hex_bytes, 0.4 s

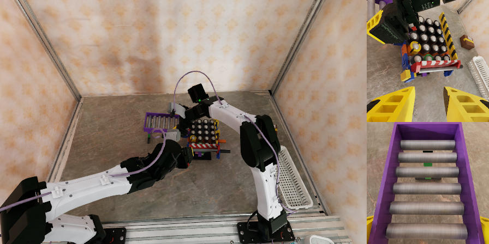R -34 700 550, -76 64 6, 1 -7 100, 88. L 15 635 371, 49 52 70, 85 -48 -23, 32. Camera 833, 1 78 62, 100 -2 0

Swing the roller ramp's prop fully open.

80C8027F17FF80A7FD000800800800800800800A88
